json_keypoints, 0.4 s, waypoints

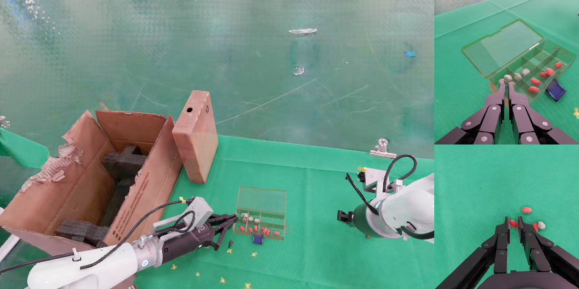R 579 -170 32, 38 -3 -93, -9 -100 -1, 13. L 533 141 40, 64 -57 -52, -66 -75 0, 4. Camera 227 28 725, 62 24 -75, 22 -97 -12
{"right": {"points": [533.6, -167.2, 143.1, 580.5, -153.7, 32.2, 577.6, -186.7, 31.9]}, "left": {"points": [456.3, 209.4, 102.3, 525.1, 132.1, 40.4, 541.2, 150.1, 40.4]}}

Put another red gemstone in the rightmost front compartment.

{"right": {"points": [530.3, -156.9, 150.0, 576.6, -149.7, 39.0, 575.0, -169.6, 38.9]}, "left": {"points": [452.7, 209.6, 98.3, 520.9, 133.0, 34.9, 536.4, 150.3, 34.9]}}
